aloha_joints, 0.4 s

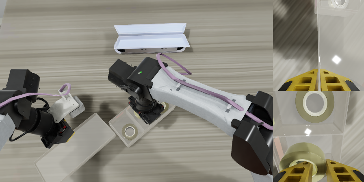R joints 52 125 105 -73 0 104, 255 12 75, -3 -5 -100, -79 -61 5, 17. L joints -2 74 53 -69 25 45, 194 232 126, -1 -43 -90, -73 -61 30, 2. Camera 39 51 766, 39 -2 -92, -4 -100 0
[-0.040, 1.292, 0.922, -1.202, 0.445, 0.790, 0.02, 0.899, 2.189, 1.830, -1.270, 0.002, 1.807, 0.18]

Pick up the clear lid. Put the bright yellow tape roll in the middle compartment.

[-0.156, 1.245, 0.906, -1.235, 0.507, 0.695, 0.00, 0.898, 2.176, 1.757, -1.169, -0.004, 1.814, 0.00]
